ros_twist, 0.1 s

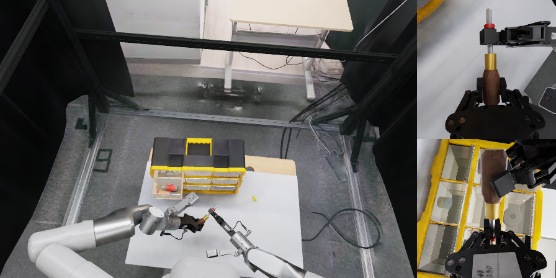R 351 7 180, 65 75 -10, -6 18 98, 7. L 300 55 179, 21 -62 -75, -65 -67 37, 24. Camera 56 15 1346, 48 3 -87, 10 -99 2

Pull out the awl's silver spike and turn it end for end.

right_twist: {linear: {x: -0.009, y: 0.005, z: -0.001}, angular: {x: 0.00, y: 0.00, z: 0.00}}
right_gripper: {position: 0.023}
left_twist: {linear: {x: 0.008, y: -0.004, z: 0.009}, angular: {x: 0.00, y: 0.00, z: 0.00}}
left_gripper: {position: 0.000}
